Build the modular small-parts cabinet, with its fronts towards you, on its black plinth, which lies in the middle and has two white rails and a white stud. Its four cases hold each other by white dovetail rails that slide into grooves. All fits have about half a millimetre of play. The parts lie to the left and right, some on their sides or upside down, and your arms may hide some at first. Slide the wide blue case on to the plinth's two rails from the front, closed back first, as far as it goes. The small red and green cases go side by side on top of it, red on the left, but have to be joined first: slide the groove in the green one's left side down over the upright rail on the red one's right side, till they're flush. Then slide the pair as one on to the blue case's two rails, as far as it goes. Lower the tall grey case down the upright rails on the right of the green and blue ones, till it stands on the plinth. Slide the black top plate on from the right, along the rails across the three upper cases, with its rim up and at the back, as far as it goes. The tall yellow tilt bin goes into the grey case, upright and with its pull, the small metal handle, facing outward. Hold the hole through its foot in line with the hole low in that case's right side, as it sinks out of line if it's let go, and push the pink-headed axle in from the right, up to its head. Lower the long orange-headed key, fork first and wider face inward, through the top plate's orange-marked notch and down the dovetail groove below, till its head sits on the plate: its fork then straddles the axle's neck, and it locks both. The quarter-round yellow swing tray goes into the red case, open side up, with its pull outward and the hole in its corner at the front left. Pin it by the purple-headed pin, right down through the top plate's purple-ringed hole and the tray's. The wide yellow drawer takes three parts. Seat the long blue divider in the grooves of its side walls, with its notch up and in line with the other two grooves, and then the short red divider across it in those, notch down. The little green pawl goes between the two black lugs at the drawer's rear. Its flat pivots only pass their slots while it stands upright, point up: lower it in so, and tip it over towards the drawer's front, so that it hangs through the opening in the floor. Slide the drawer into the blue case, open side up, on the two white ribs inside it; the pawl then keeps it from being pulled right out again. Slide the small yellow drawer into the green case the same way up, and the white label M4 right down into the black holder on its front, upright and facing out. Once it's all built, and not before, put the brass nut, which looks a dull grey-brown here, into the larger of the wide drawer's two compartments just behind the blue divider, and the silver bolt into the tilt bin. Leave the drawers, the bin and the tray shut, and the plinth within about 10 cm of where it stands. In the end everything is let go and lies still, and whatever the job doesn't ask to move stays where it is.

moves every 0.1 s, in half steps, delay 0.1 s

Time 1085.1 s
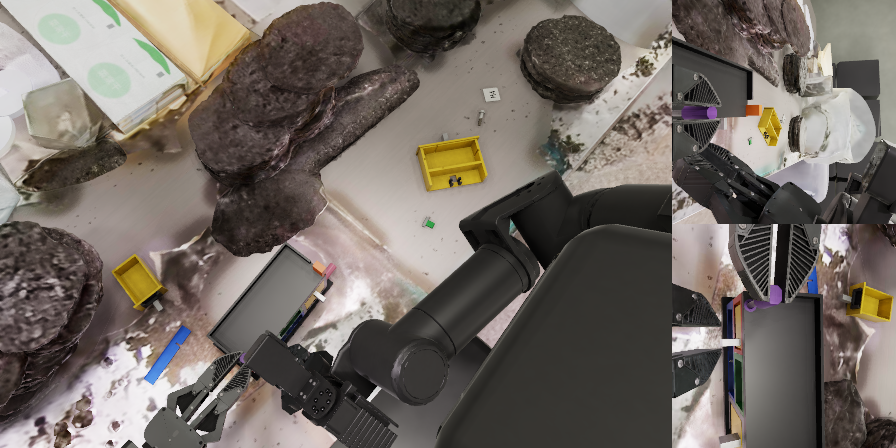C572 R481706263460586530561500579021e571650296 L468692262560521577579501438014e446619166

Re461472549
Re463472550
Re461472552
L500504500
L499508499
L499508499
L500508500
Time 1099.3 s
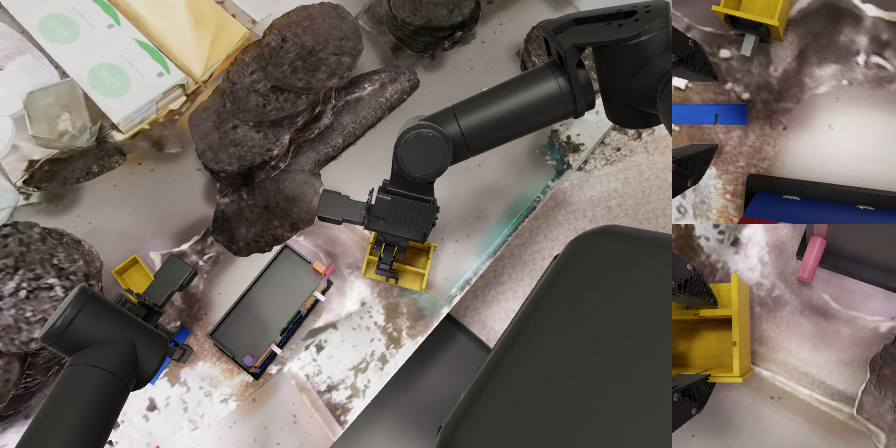C572 R523729310500600501530499595059e586623334 L427732271500600500584500446060e440613211

R475498451497510500490
R474498452497510500490
R465498447500514500490
R461498428499516501490
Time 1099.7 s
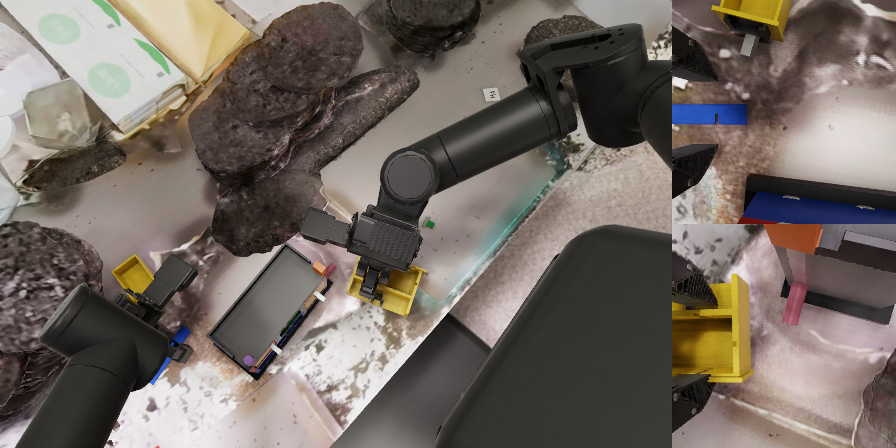C572 R517728300501600500538500592059e582628331 L427732271500600500584500446060e440613211

R475498451499510501490
R475498451497510500490e477512486
R467498445500514500490e469516481
R462496433499514501490
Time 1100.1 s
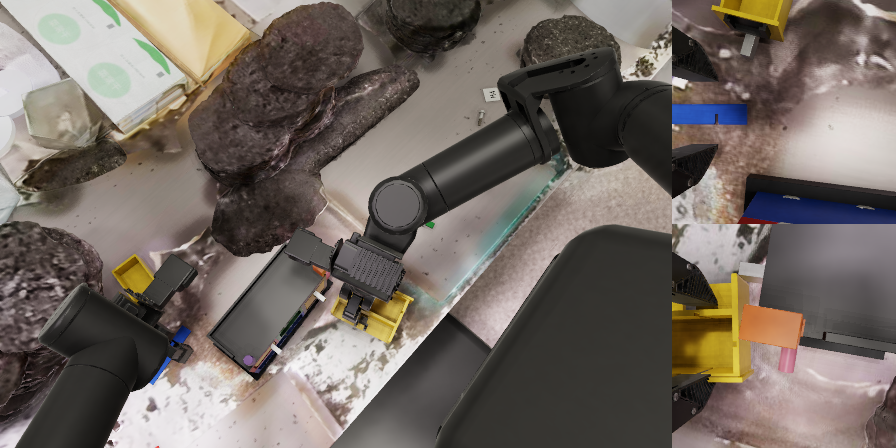C572 R511728289500600500547500588059e577632326 L427732271500600500584500446060e440613211

R475498454499510501490
R477500452499510499490
R472500451499512499490
R471498444497510500490e466510481
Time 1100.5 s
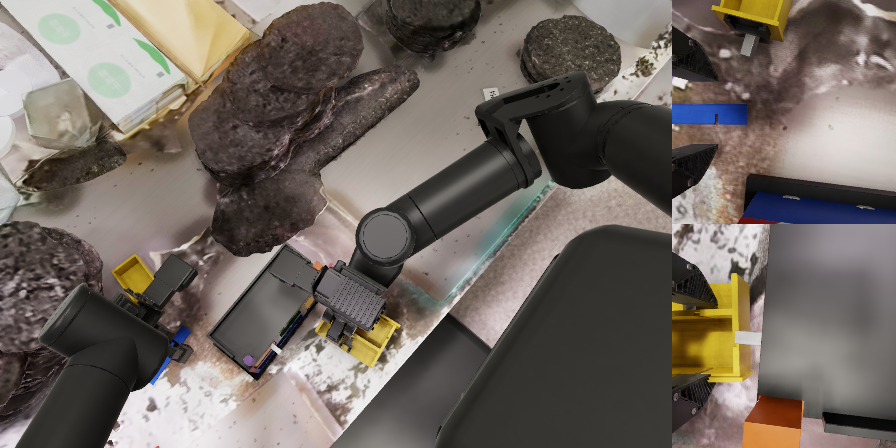C572 R505728279500600500554500584059e571636321 L427732271500600500584500446060e440613211

R478498459500510500490e470502488
R483498475501506501490
R488506480
R493514487500504500490
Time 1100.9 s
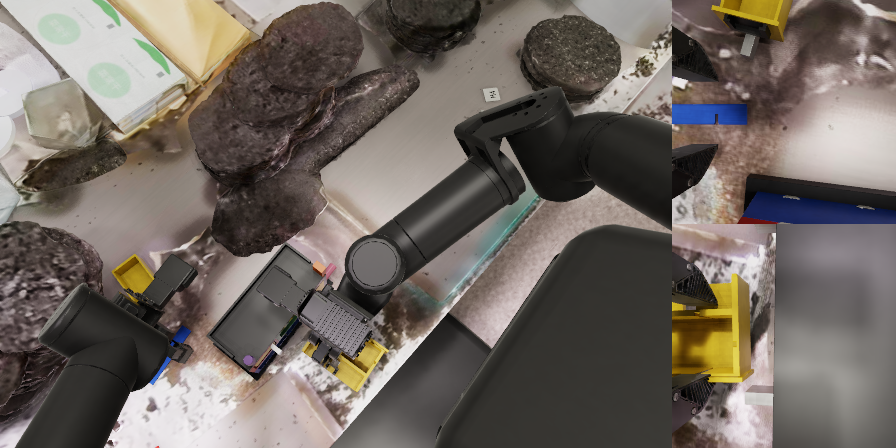C572 R501728273500600500559501581059e567638318 L427732271500600500584500446060e440613211

R497516486
R497514486e482496499
R496514487499502499490e480492500
R491510494
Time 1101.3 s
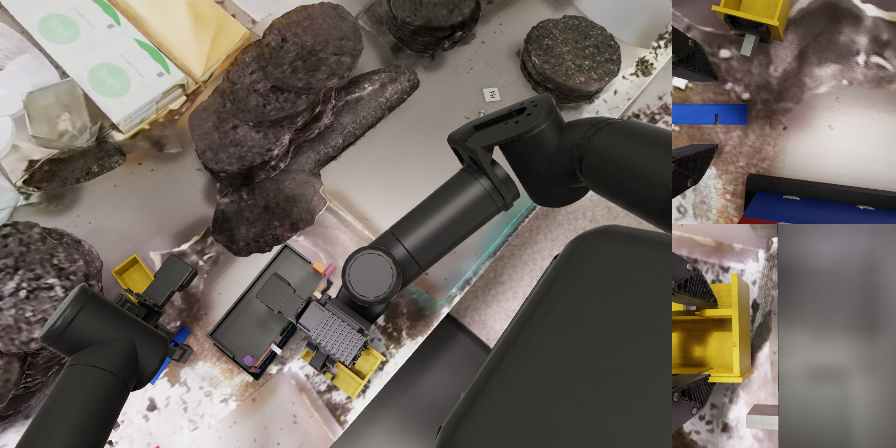C572 R501731270500600499560501580059e565638316 L427732271500600500584500446060e440613211

R493510493501502501490
R496508493
R500504494
hold
